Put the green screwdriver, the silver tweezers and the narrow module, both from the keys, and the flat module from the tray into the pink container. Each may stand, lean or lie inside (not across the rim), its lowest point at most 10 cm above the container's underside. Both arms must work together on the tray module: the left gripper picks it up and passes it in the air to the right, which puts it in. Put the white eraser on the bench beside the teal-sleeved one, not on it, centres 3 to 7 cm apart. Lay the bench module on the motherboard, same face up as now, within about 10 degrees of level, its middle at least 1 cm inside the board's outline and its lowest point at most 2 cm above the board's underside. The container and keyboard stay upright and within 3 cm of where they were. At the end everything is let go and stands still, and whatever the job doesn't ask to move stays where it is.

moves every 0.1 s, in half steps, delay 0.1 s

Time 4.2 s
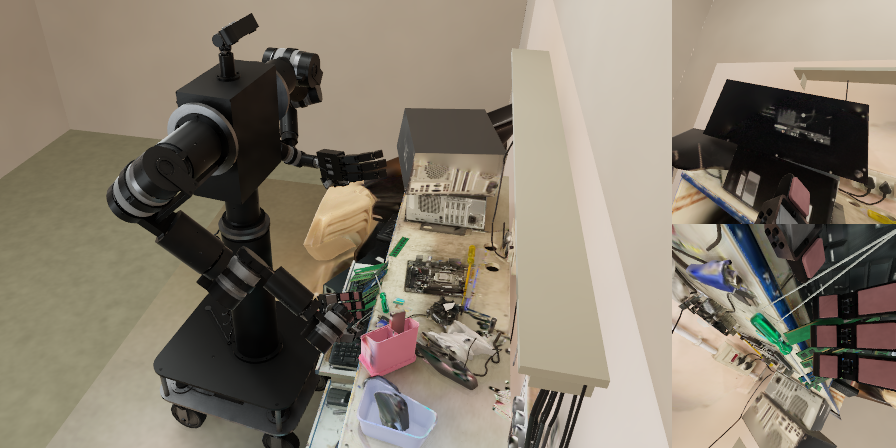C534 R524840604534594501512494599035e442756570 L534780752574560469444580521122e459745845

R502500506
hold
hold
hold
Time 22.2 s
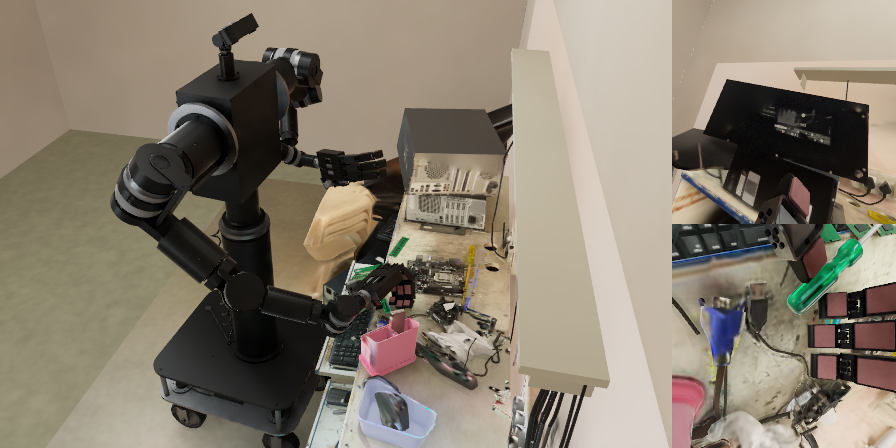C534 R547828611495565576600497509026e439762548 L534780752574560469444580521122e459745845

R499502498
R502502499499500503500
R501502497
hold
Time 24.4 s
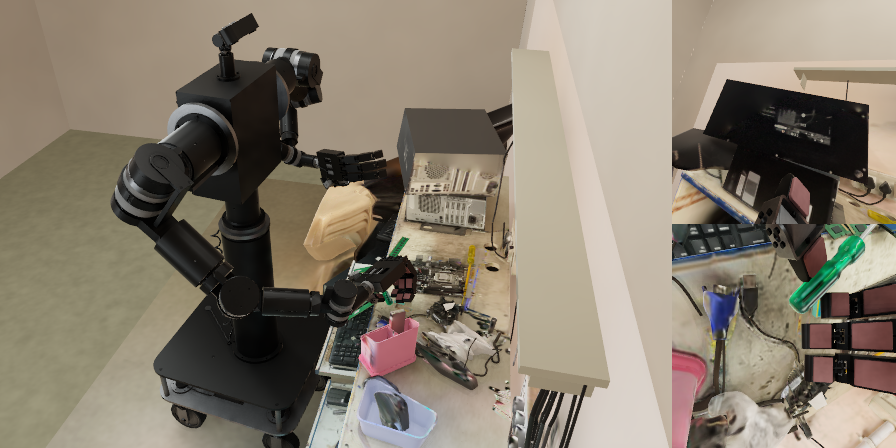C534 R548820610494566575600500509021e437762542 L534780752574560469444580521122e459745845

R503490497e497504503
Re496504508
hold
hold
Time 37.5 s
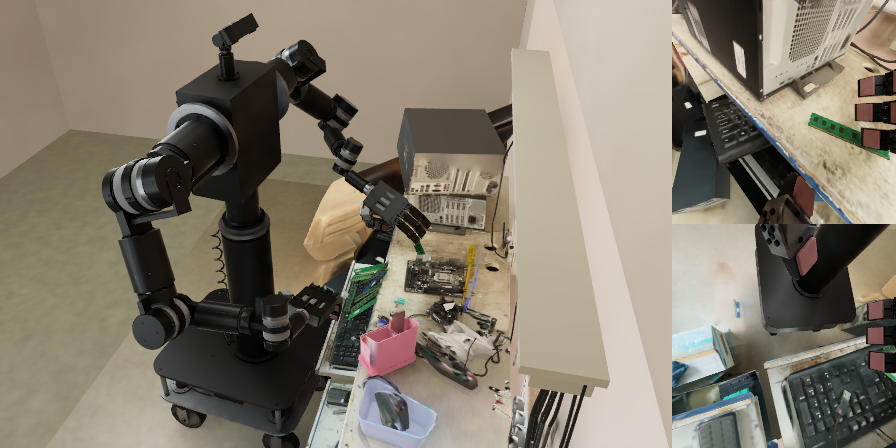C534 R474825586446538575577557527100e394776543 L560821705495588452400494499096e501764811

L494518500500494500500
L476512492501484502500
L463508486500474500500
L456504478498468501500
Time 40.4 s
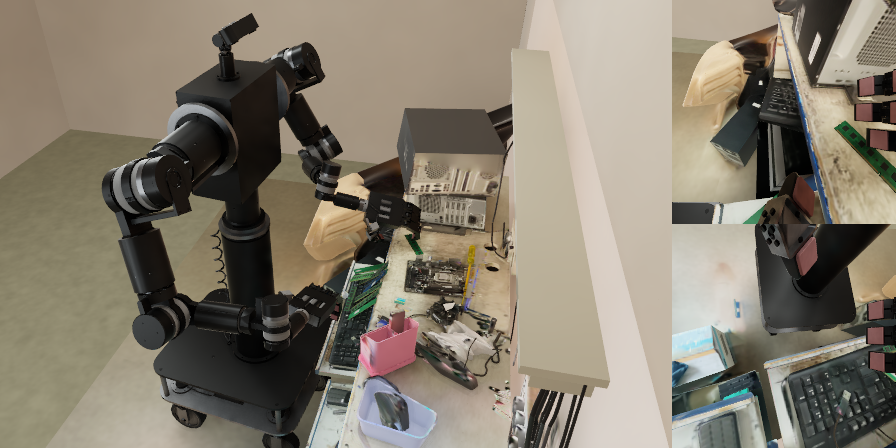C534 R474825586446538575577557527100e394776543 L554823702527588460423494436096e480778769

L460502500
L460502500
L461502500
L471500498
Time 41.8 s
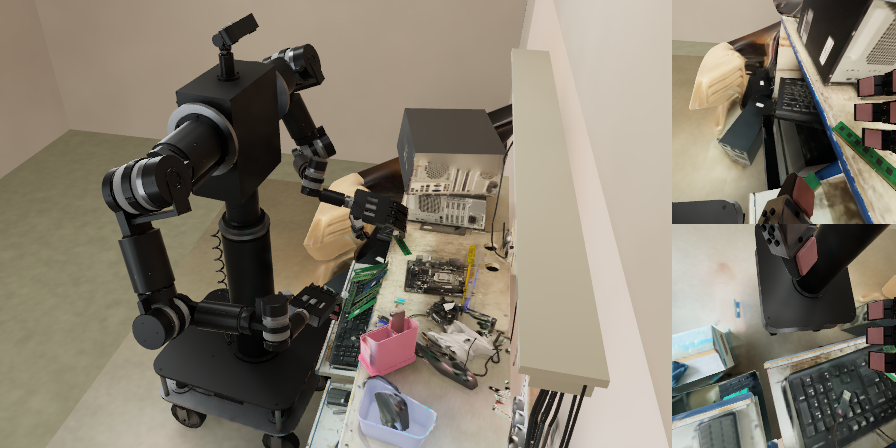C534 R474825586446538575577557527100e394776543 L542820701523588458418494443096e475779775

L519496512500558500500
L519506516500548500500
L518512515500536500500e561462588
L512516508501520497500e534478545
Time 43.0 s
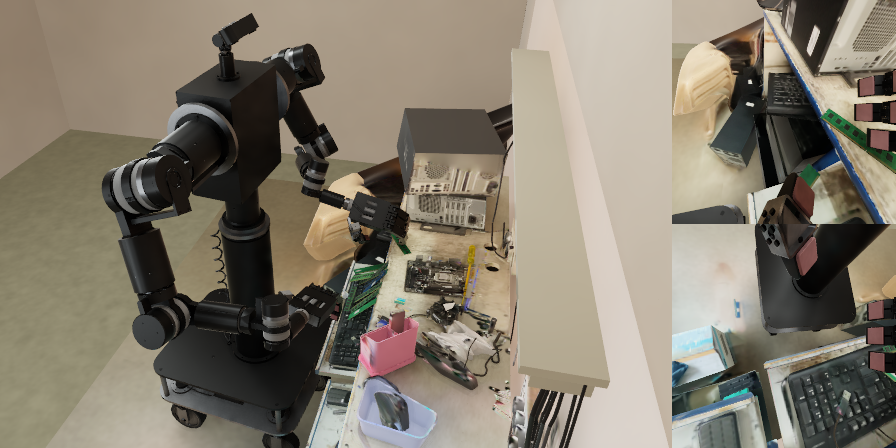C534 R474825586446538575577557527100e394776543 L542823698522588457416494446096e475779774

L487500466500456500500
L492500467500456500500
L494498466500458500500
L497496475500472500500
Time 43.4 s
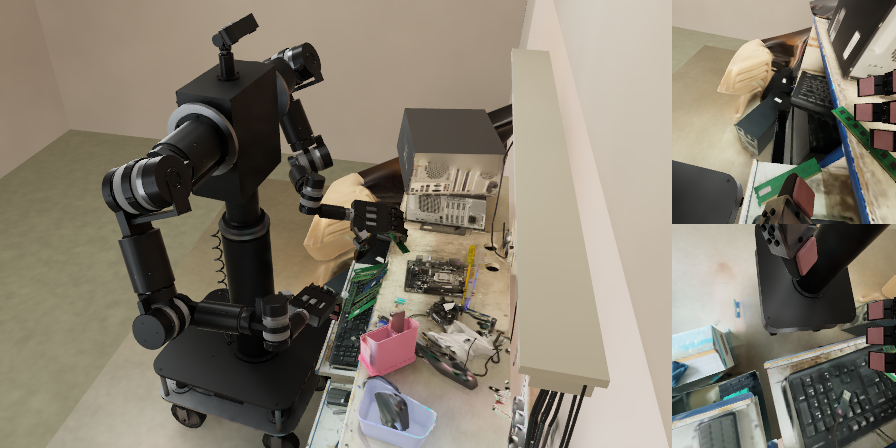C534 R474825586446538575577557527100e394776543 L539824692535588467440494420096e470776747

L500496483500484500500
L500500494500490500500
hold
hold
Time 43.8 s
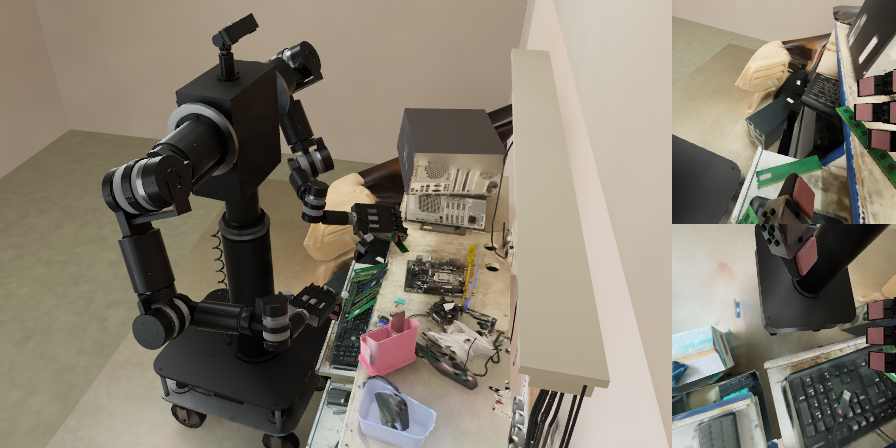C534 R474825586446538575577557527100e394776543 L539824689539588472450494414096e471772735

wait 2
L500490500
L500480500
L507480523498494501500
L512480549500486500500
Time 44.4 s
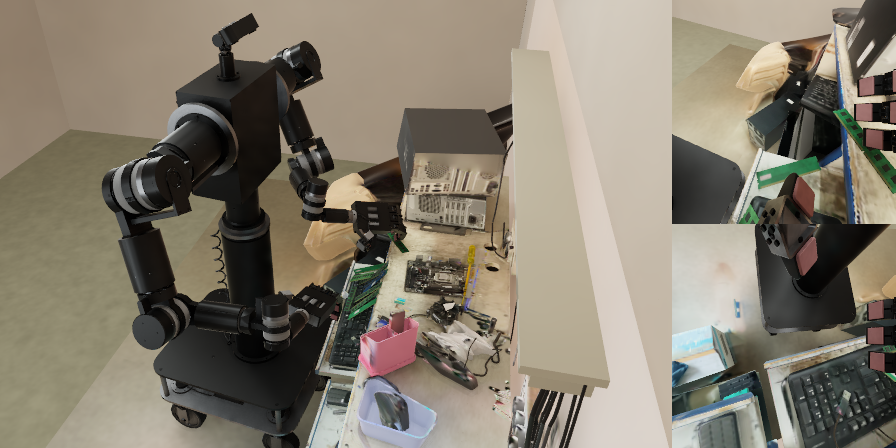C534 R474825586446538575577557527100e394776543 L539821689539588472450494414096e471772735

L514496555500484500500
L514510555500486500500e521508526
L506516534500492500500e518506519
L504516509
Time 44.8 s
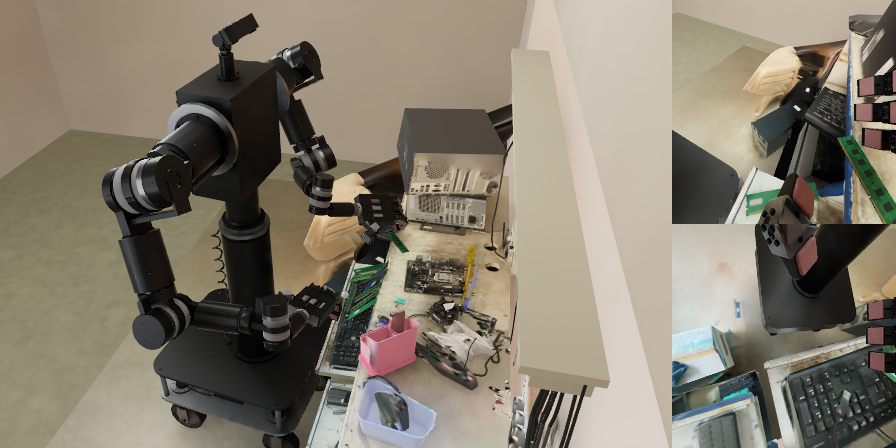C534 R474825586446538575577557527100e394776543 L541821701542588476460494409096e474773741

L492510501
L483504496500498500500
L479502491
L475502490500496500500
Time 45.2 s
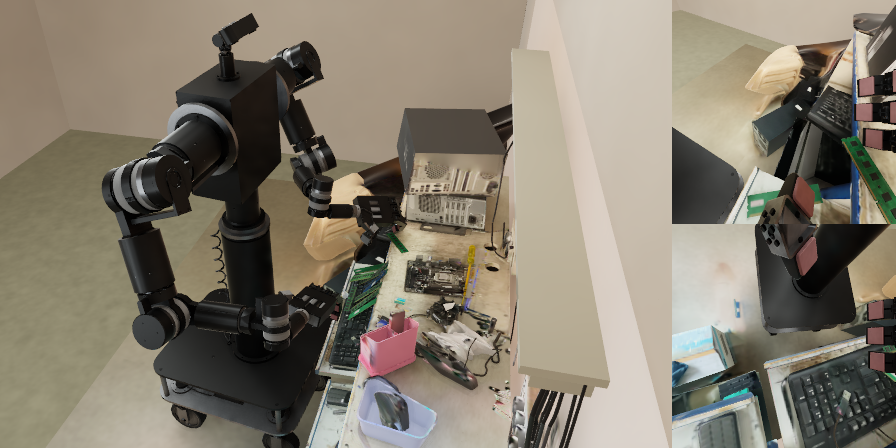C534 R474825586446538575577557527100e394776543 L540823701542588476461494408096e473773740

L474504488500494500500
L474504486500494500500e503492480
L475502484500492500500e507488472
L480500480502492499500
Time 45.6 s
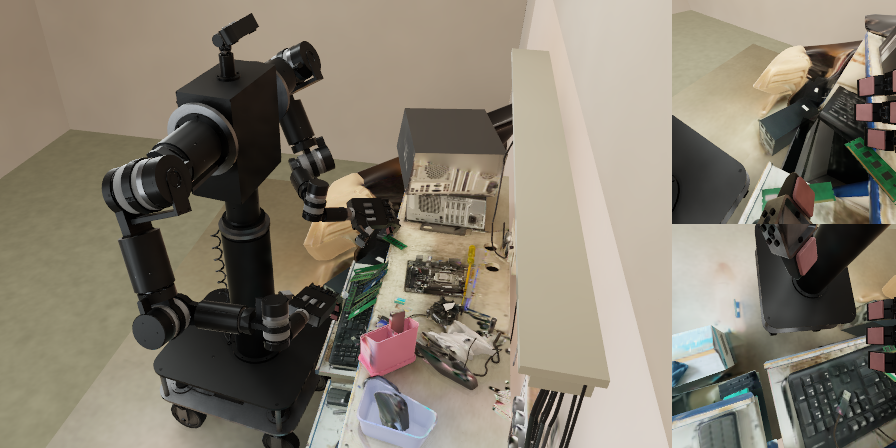C534 R474825586446538575577557527100e394776543 L534824698543588478466494406096e472772736

L483500483500494500500
L487498488500496500500
L493500494
Le510498498
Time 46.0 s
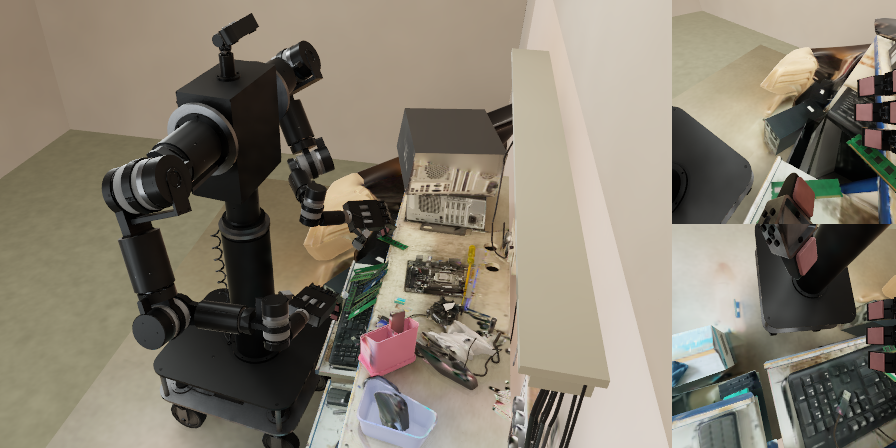C534 R474825586446538575577557527100e394776543 L530824695544588481470494405096e471769731

Le511500500
hold
hold
hold
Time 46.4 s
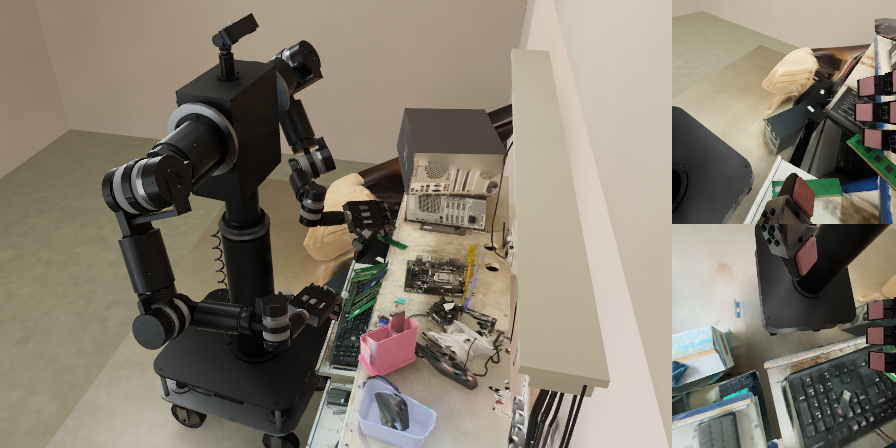C534 R474825586446538575577557527100e394776543 L530824695544588481470494405096e472769730

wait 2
L501498502
L501496502
L500490500
L500484500
L505480502499502498500
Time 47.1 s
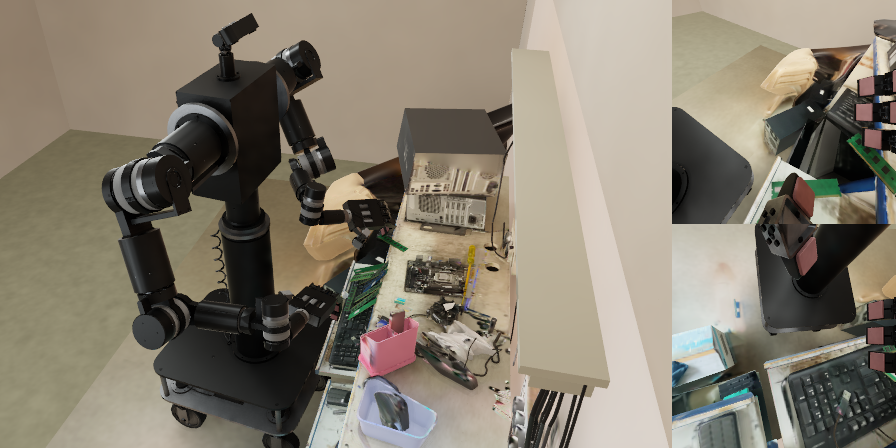C534 R474825586446538575577557527100e394776543 L530822695544588481470494405096e473770731

L508478504500504496500
L521486511503512486481
L532494518505520479481e504524552
L540506526505528474482
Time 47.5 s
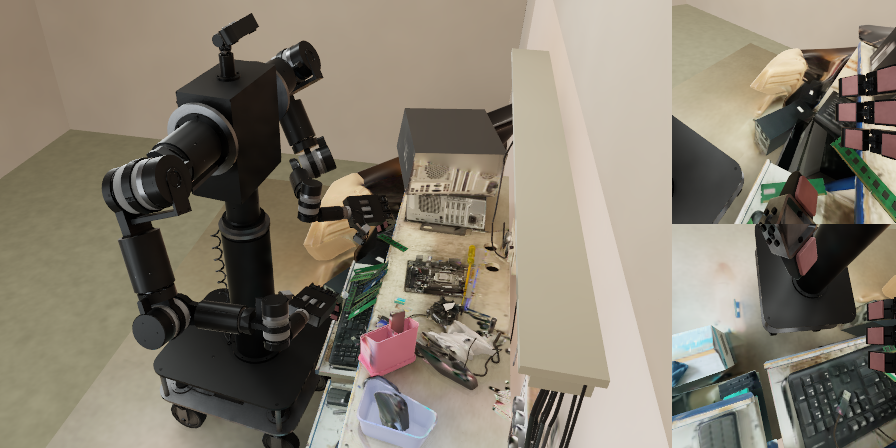C534 R474825586446538575577557527100e394776543 L534818697549584478463498407077e473772736

L550514530505532468479
L549514533508530469492
L545514530508530471489e472520574
L532510522505522479500e460514552
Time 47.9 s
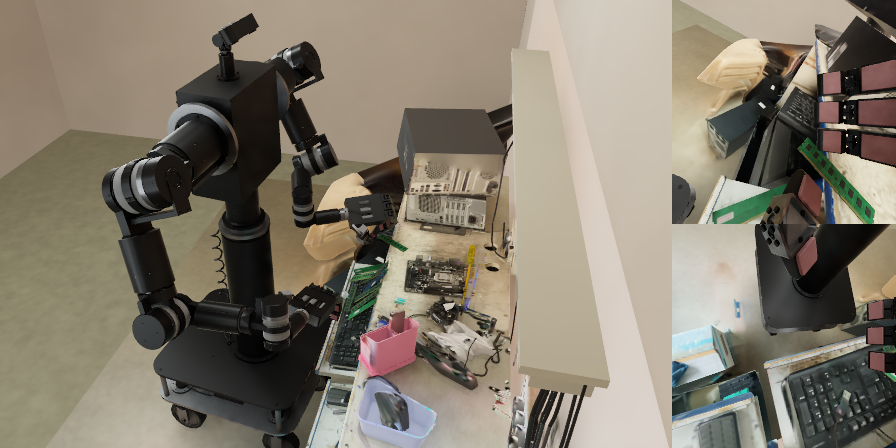C534 R474825586446538575577557527100e394776543 L545820702562572468443513419045e475777752

L512512521505510490500
L508504510502506495500
hold
Le490500497
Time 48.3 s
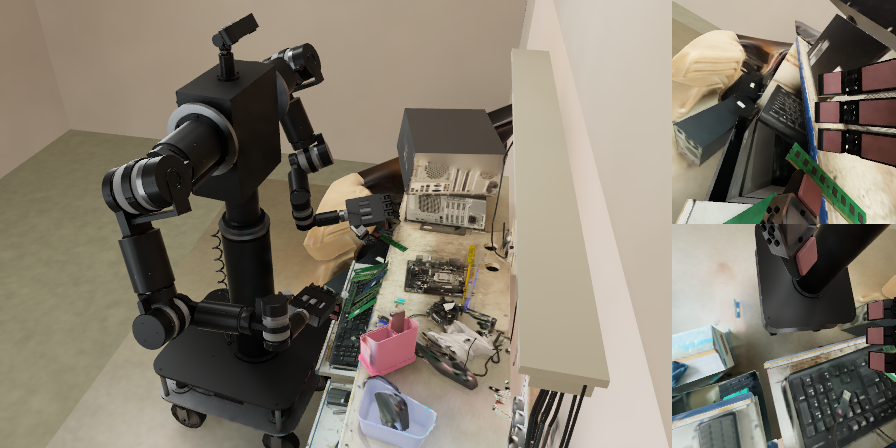C534 R474825586446538575577557527100e394776543 L548822705564568464437519424046e471779759

Le490500495
hold
hold
hold
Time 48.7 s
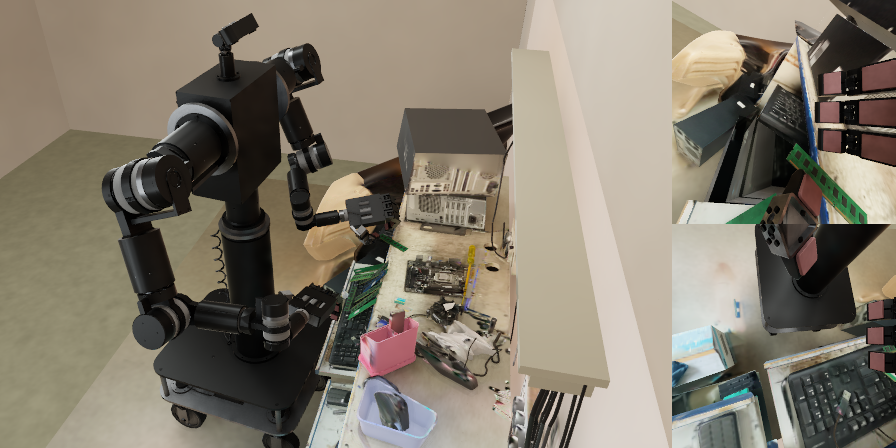C534 R474825586446538575577557527100e394776543 L548822705564568464437519424046e470779759

hold
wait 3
L496506508499500498505
L493512515499502498505
L488522526502504499500e461504527
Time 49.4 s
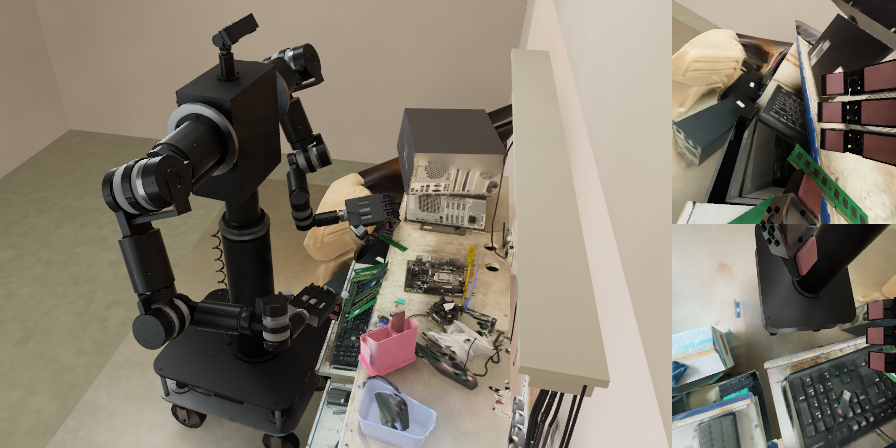C534 R474825586446538575577557527100e394776543 L548823706565567463437519425050e468779760

L487530535501506502500e449504534
L490532525
L497526510
L508514493
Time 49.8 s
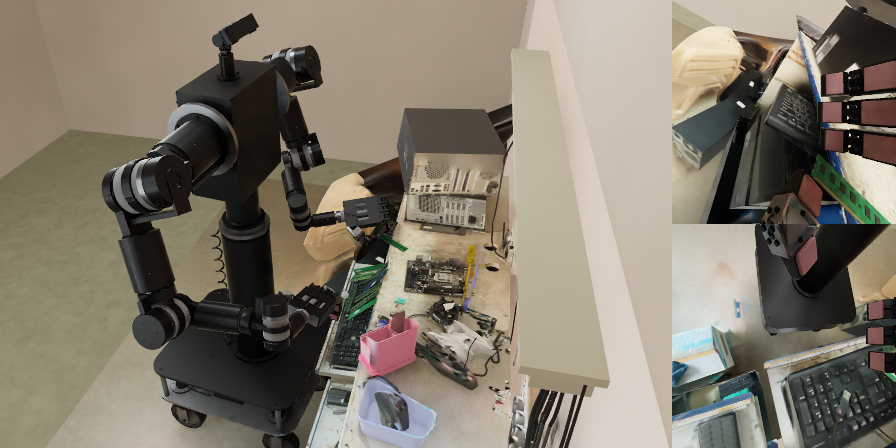C534 R474825586446538575577557527100e394776543 L546829711563568462435519426049e462780765

L517506483e481496473
L517502483e477496472
L513502489
L512500493
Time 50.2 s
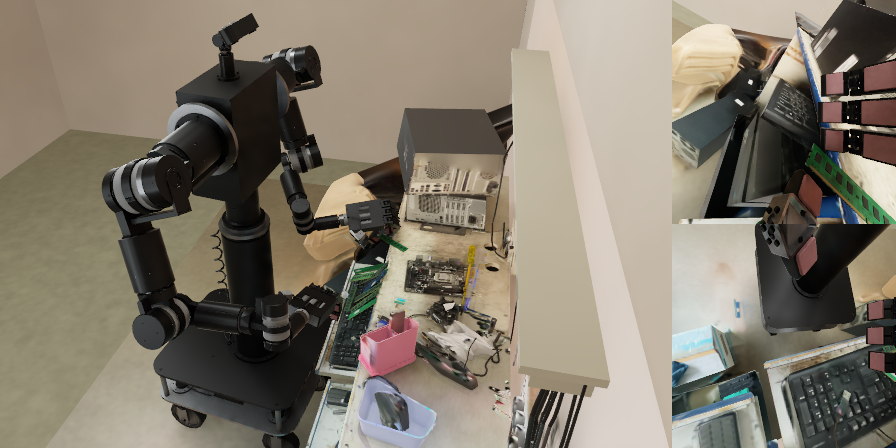C534 R474825586446538575577557527100e394776543 L549830708563568462435519427049e460779760

L508500499
L504500500499502498492
L503500501499502498492e484498497
L501500502500500500495e483498494
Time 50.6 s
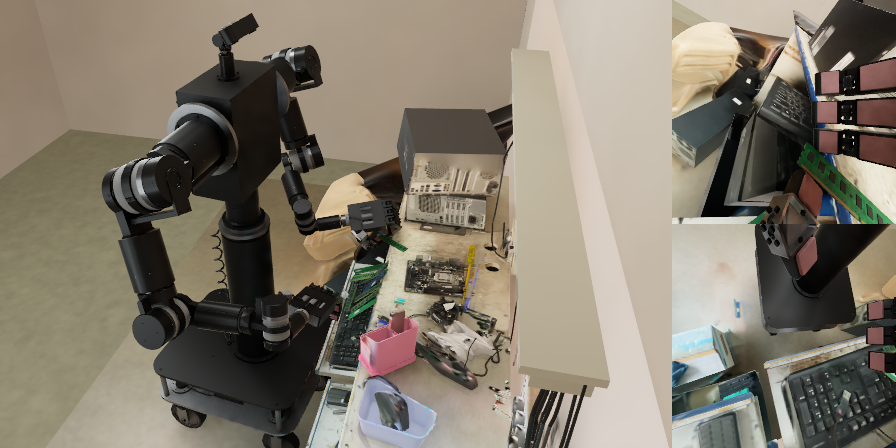C534 R474825586446538575577557527100e394776543 L551830708563567461434520427041e461779759

L499502503501498502494
hold
hold
hold
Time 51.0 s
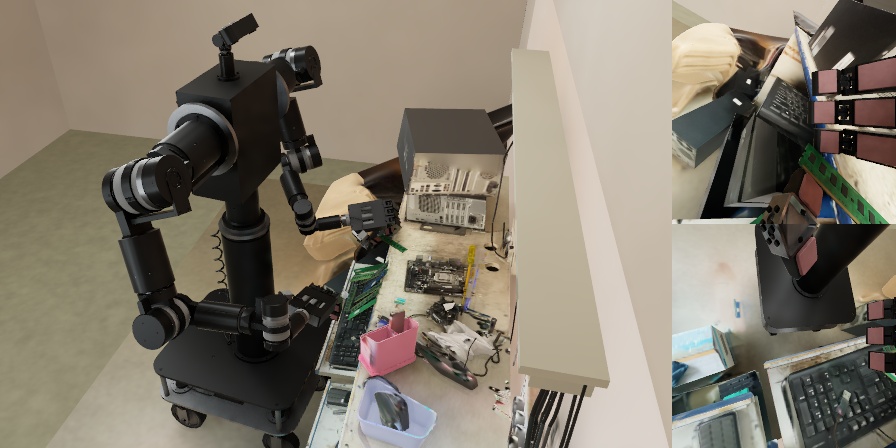C534 R474825586446538575577557527100e394776543 L551830708563567462435519427035e459779759

hold
hold
hold
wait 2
L500500500500500500492
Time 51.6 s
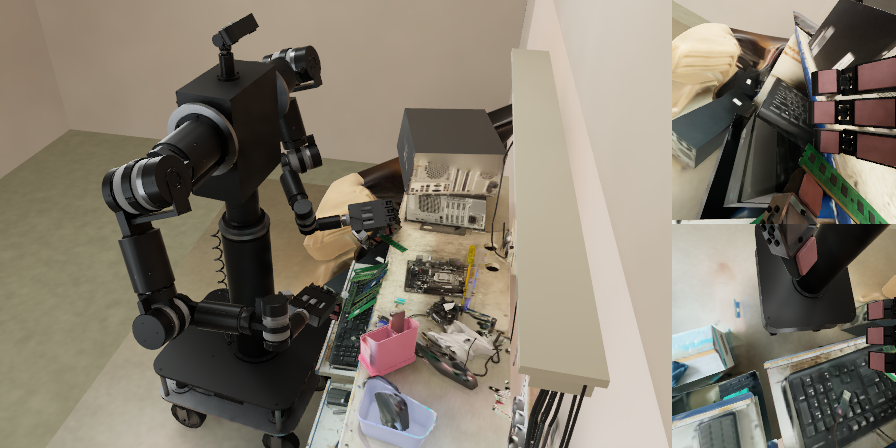C534 R474825586446538575577557527100e394776543 L551830708563567462435519427035e459779759

L500502500500500500492
L500500500
hold
L502488499
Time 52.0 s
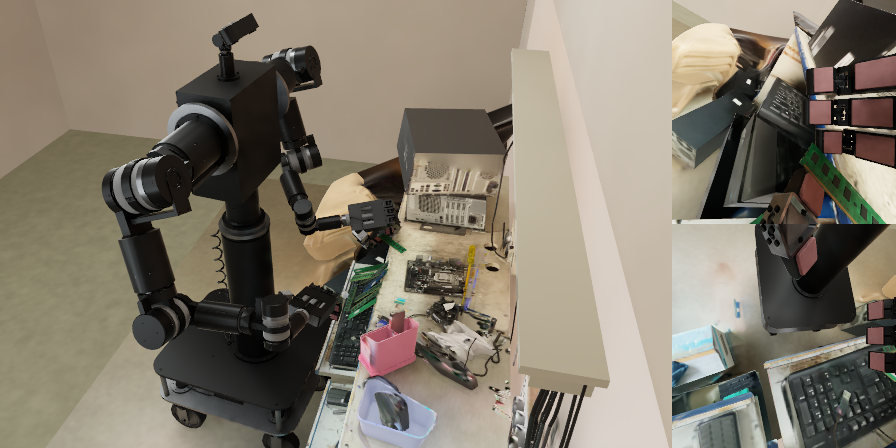C534 R474825586446538575577557527100e394776543 L551830708563567462435519427026e459779759

L504476499
L514462491
L526450484
L526456484
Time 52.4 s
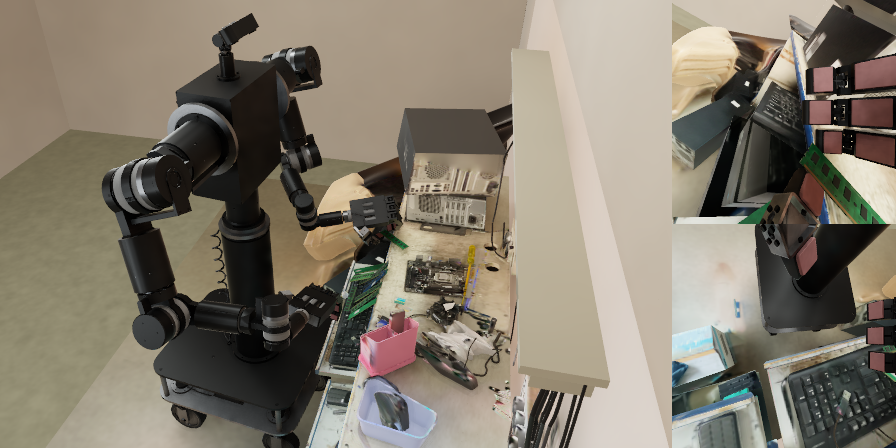C534 R474825586446538575577557527100e394776543 L553823706563568462435520427026e459779760

L520468486
L510484492
L502496499
hold
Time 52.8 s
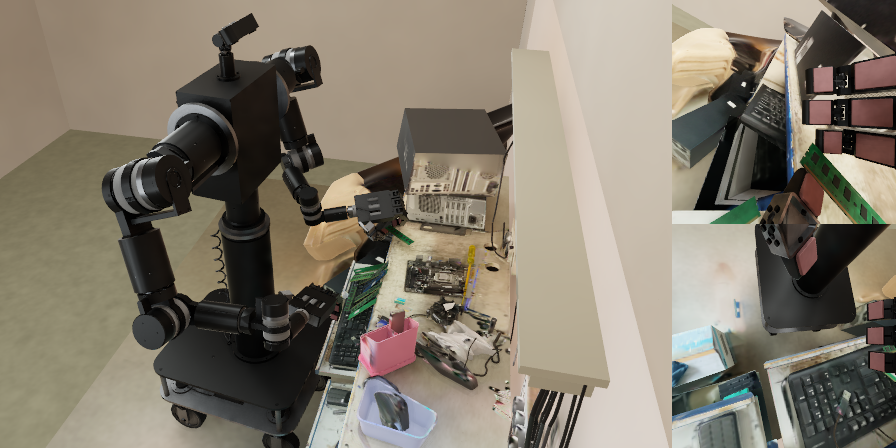C534 R474825586446538575577557527100e394776543 L556818704563567462435520427026e461779759

hold
hold
L508500488499506498500
L517500477499510498500
L536498454499520496500
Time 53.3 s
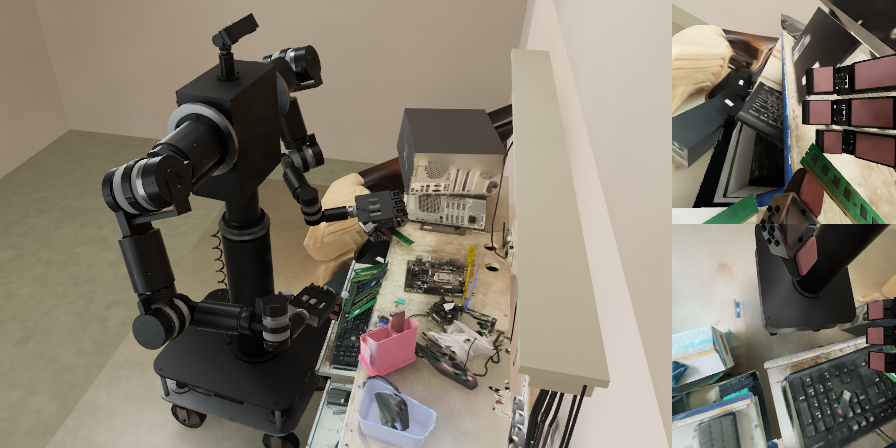C534 R474825586446538575577557527100e394776543 L557818703563567460433519428026e461779759

L552496434496528495500
L560496426498530494500
L565496418499534496500
L569496416500536500500
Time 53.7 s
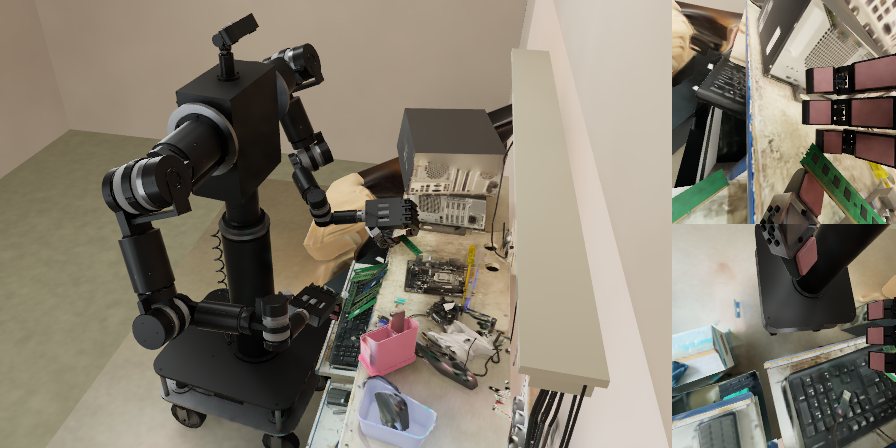C534 R474825586446538575577557527100e394776543 L569818687553564445419520445026e473778760

L569496416501534502500
L569494416500532504500
L569492416501532508500
L565496422504528509500e562476472
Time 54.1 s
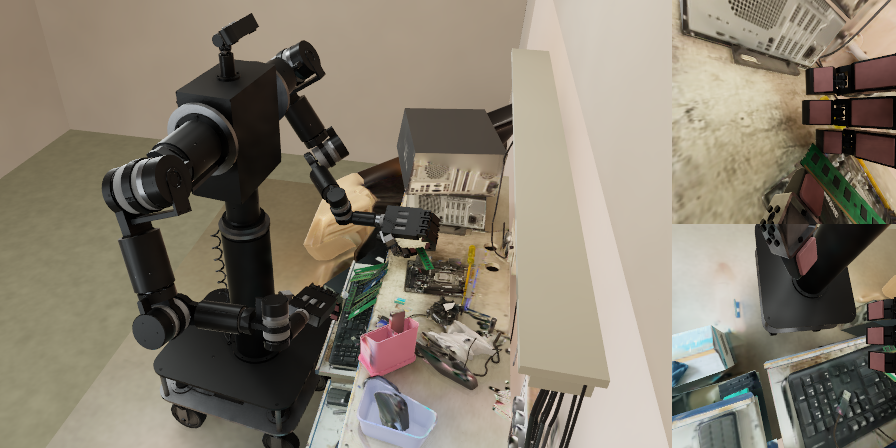C534 R474825586446538575577557527100e394776543 L583818667534566433406517469026e488776758

L562500427502526512500e559472465
L546510446502520510500
L534518466501512504500
L516524481
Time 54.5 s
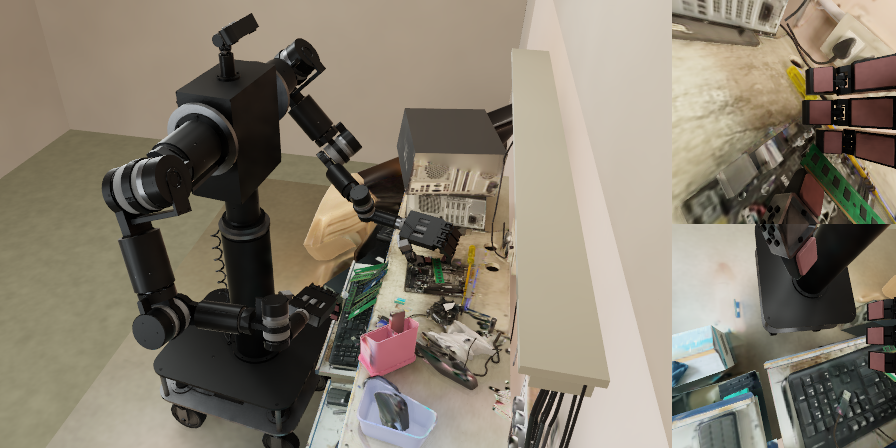C534 R474825586446538575577557527100e394776543 L594820654516568429401509486026e500770753

L505522496
L500516500e487502483
L500506500e482504485
L498504501
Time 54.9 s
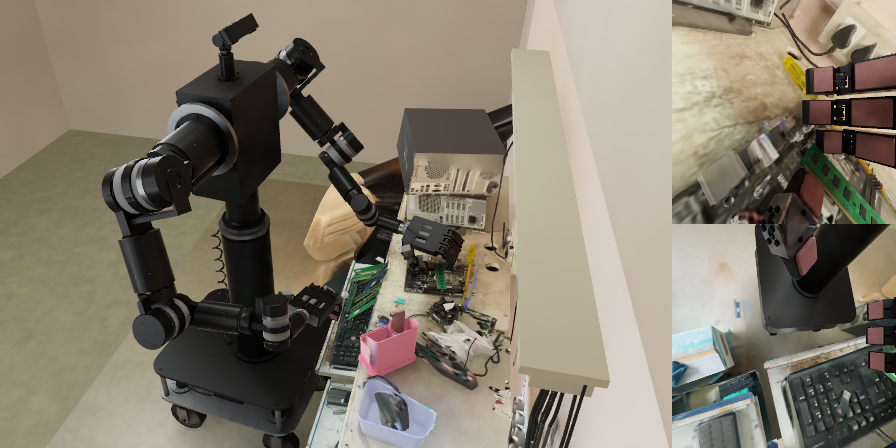C534 R474825586446538575577557527100e394776543 L596824652515569429401510488026e502769749

L499502498
hold
hold
hold
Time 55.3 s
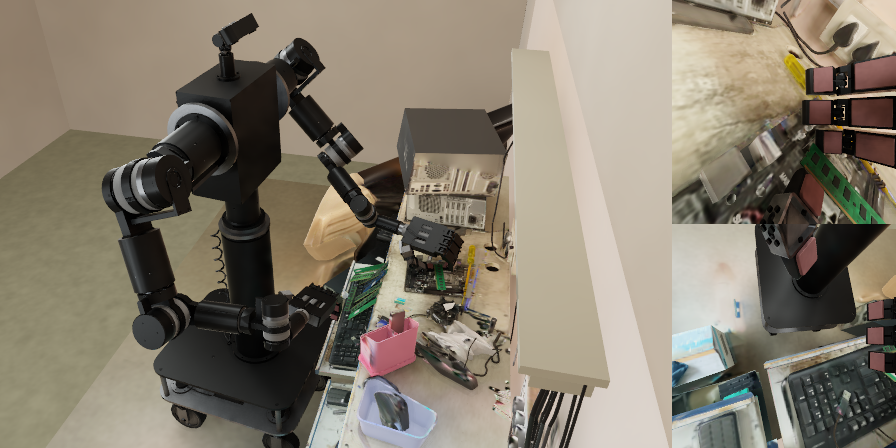C534 R474825586446538575577557527100e394776543 L596824652515569429401509488026e501769748

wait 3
L498498501500500500512
L496498500500500500512
L496496500500500500514e484506497
L496494500500500500513e482506498
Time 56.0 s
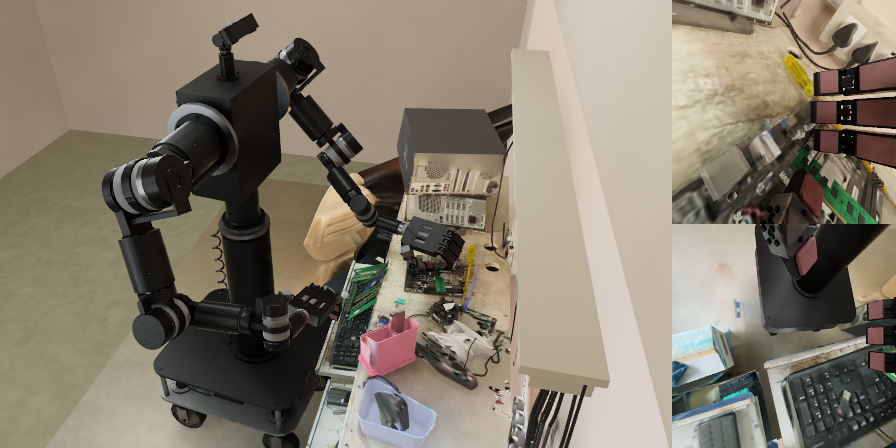C534 R474825586446538575577557527100e394776543 L595824652515569429401510488042e500769748

L490486502
L487472500
L485462501
L484456502
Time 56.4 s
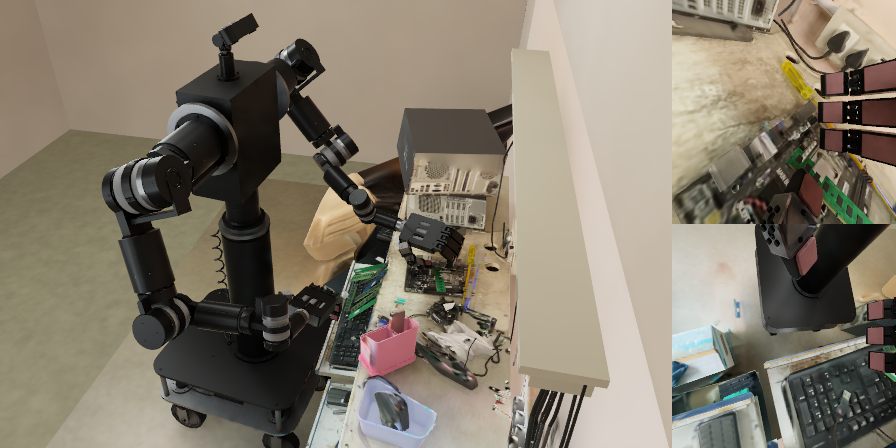C534 R474825586446538575577557527100e394776543 L593819652516569430401510488049e495771749

L488468502
L492480501
L496490500
hold
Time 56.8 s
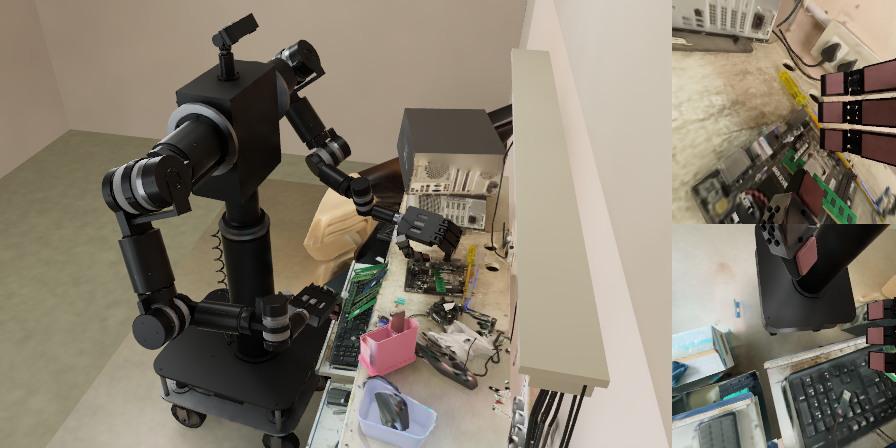C534 R474825586446538575577557527100e394776543 L591813652515569430401510488049e489773749

hold
hold
L493496503502504499496
L486494503502506499500
L472494504502514499500
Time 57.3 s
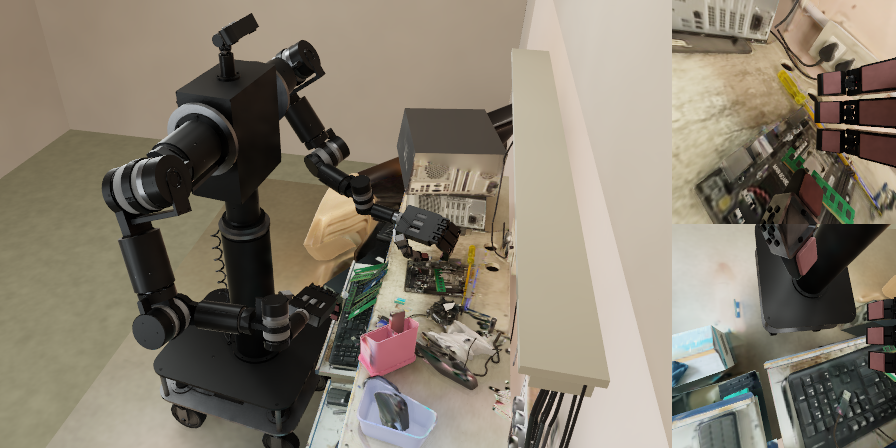C534 R474825586446538575577557527100e394776543 L590812652514570430401510490044e487773750

L459490505503522497500
L445488508505528496500
L431488509509536495500e418510503
L415496513507540497500
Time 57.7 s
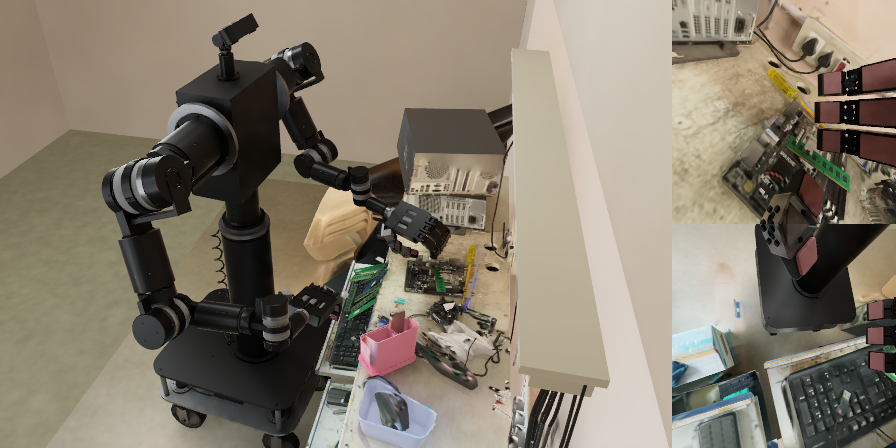C534 R474825586446538575577557527100e394776543 L579809652502572431402513511044e478776754

L409498513510546492500
L402508513512550491495
L398516513512554491495
L401524514512554491500e546496583
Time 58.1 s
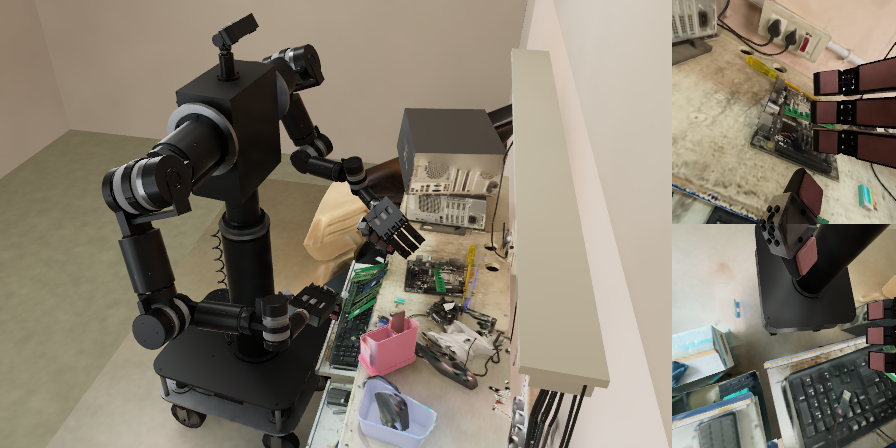C534 R474825586446538575577557527100e394776543 L557810654481577440414516548038e475778768

L402532513512552491500e550492565
L404542511511552489500
L405550510512552491500
L409556508511548494500
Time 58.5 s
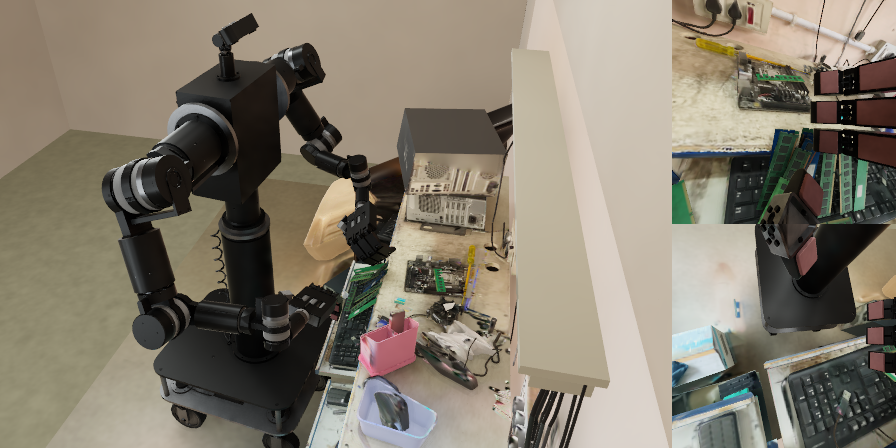C534 R474825586446538575577557527100e394776543 L534818656465584459442515580039e484777780

L413562507511546494500
L415566508511544494500
L421568506508542493500
L431562504507536495500
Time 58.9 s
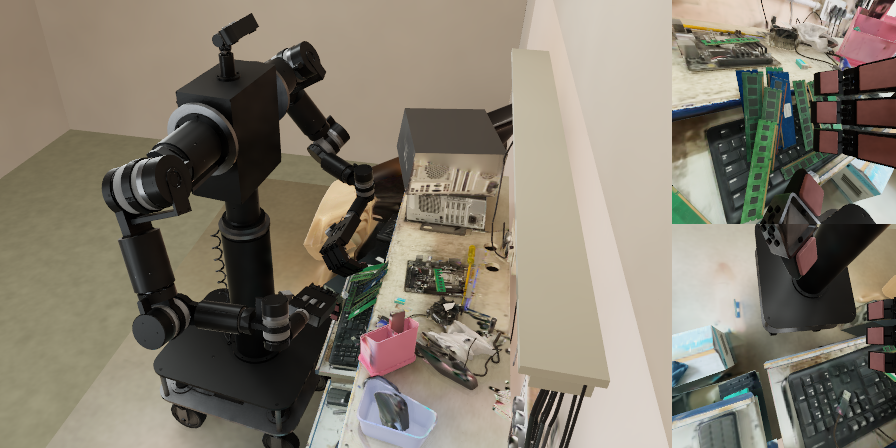C534 R474825586446538575577557527100e394776543 L514832658458589480476510596039e491776778

L441554503507530497500
L461536500505520496500
L478522500501512497500
L489510500500506500500
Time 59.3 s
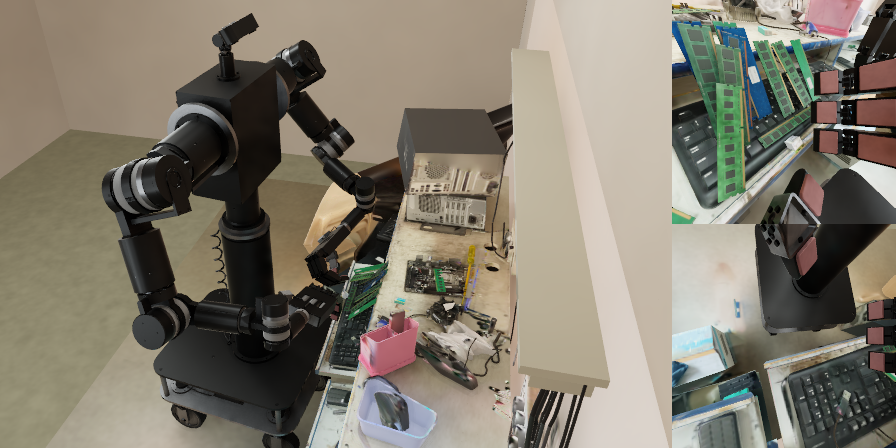C534 R474825586446538575577557527100e394776543 L503842658458590491494507600039e494775772

hold
hold
hold
L502506493
L505512485
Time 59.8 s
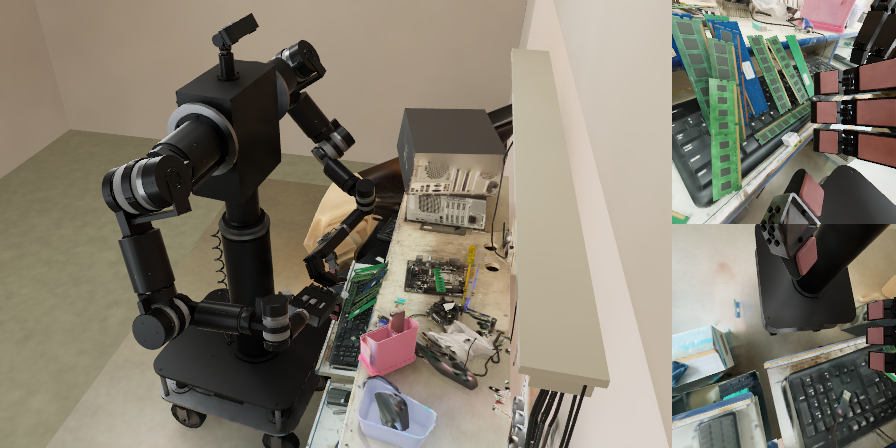C534 R474825586446538575577557527100e394776543 L502844658458590493497507600039e495775769

L508520471499502498500
L513528461497504497500
L515526467
L519522476
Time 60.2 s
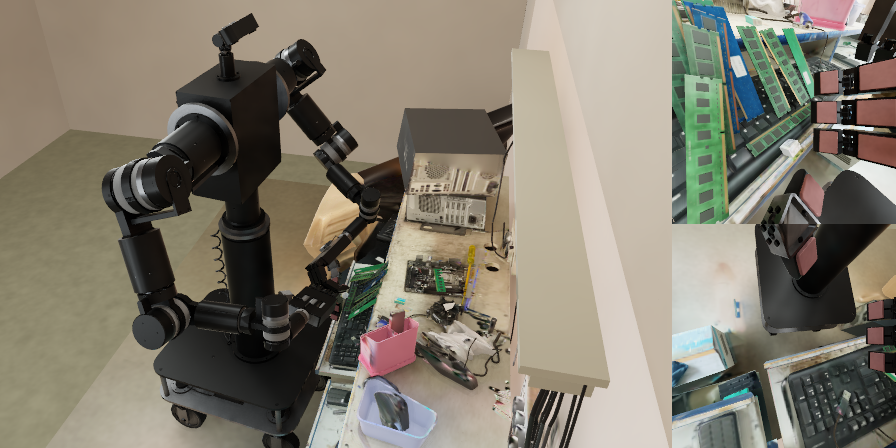C534 R474825586446538575577557527100e394776543 L505849652459591492499508600039e497773760

L518516485
L518510491
L514506497
L508502499
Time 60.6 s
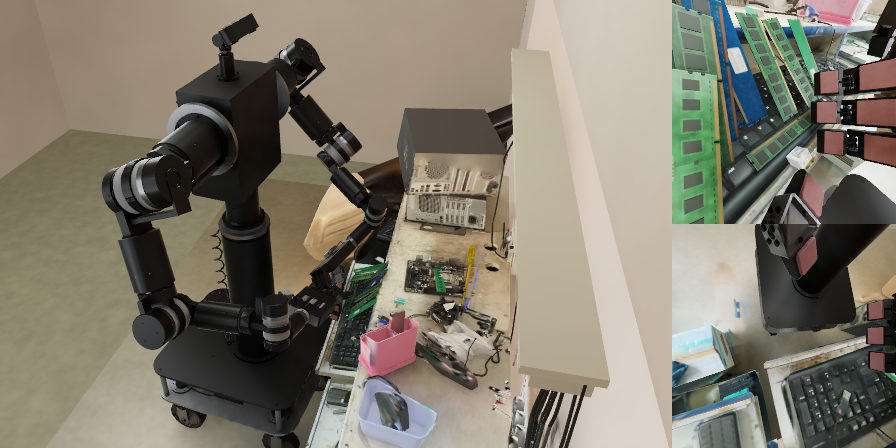C534 R474825586446538575577557527100e394776543 L508852649459591492499508600039e500770752

hold
hold
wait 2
L501502497
L503502497
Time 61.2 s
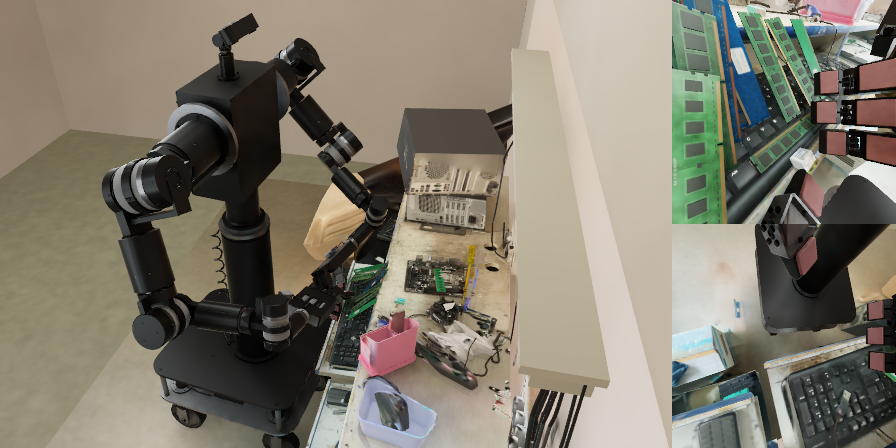C534 R474825586446538575577557527100e394776543 L509852649459591492499508600038e501769750

L505502496
L505502496
L503502497499502498492
L501500497499502498492
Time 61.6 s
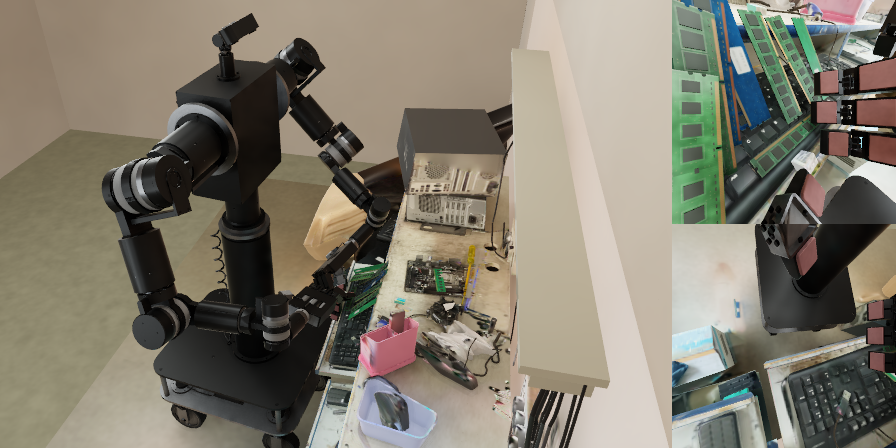C534 R474825586446538575577557527100e394776543 L510853648459591492499508600038e502769749

L501500497
hold
hold
hold
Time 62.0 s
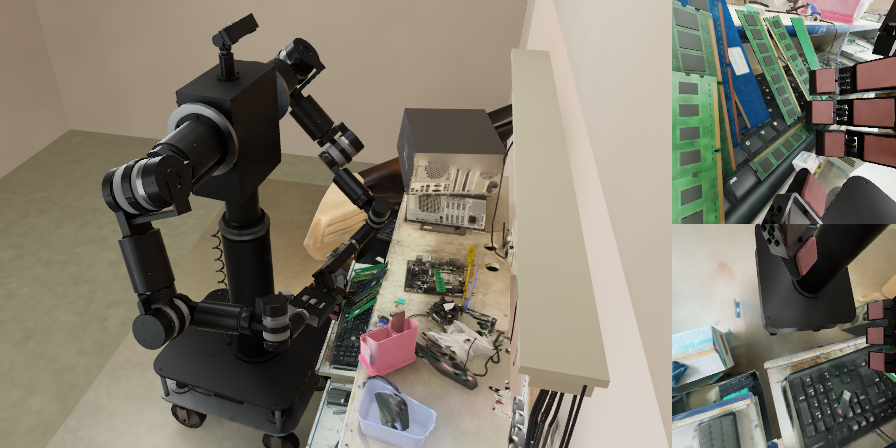C534 R474825586446538575577557527100e394776543 L510853648459591492500508600030e502768747

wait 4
L499498498
L499496498
L500496500
L501496502
L500500500
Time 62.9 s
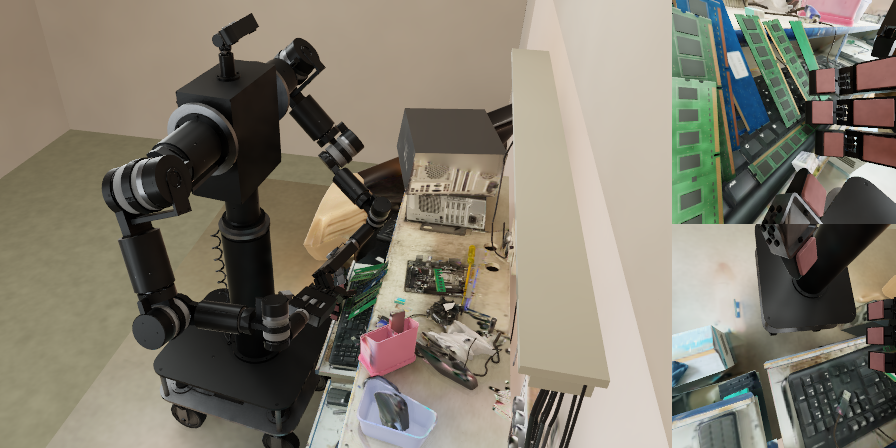C534 R474825586446538575577557527100e394776543 L510852647460591492500509600030e502768748

L498504501
L498504501
L498504501
hold
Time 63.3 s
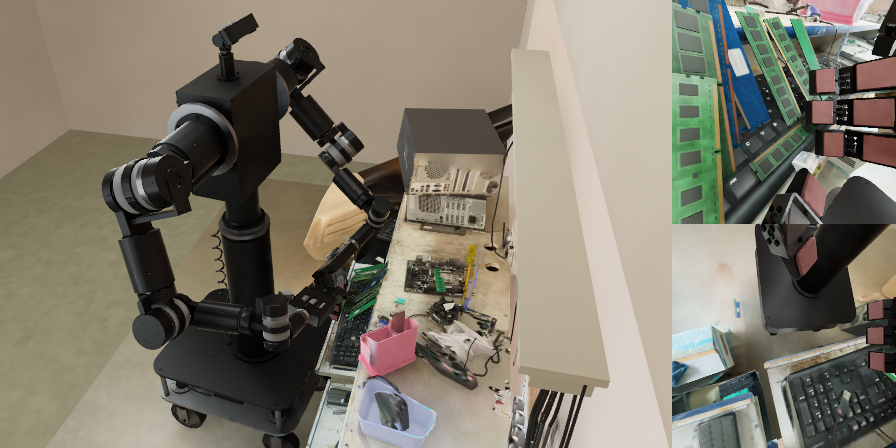C534 R474825586446538575577557527100e394776543 L510853648460591492500509600030e502768748

hold
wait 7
L500500500500500500492
L500500500500500500492
hold
